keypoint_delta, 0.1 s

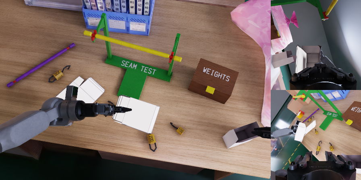R 372 907 244, -84 48 27, 55 70 45, 34. L -19 963 333, 95 -30 -9, -32 -92 -22, 2. Camera 1163, 0 92 39, 100 0 0

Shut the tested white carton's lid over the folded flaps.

R500500500502504502497497498 L585484498507554457500545460
